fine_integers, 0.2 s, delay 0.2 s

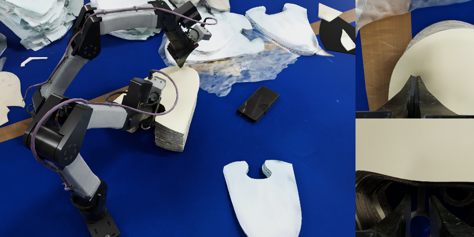R 304 1 66, 60 46 -65, 52 -85 -13, 17. L 518 121 102, 40 -2 -92, -13 -99 -3, 0. Camera 2 -640 928, 34 52 -78, 83 -56 -1
30405,125,6641,-25064,-6284,-10906,1696,51775,12057,10188,-30650,2057,-6421,0

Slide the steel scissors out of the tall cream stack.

30617,325,5291,-25058,-6283,-10915,1364,51782,12065,10197,-30650,2056,-6421,0
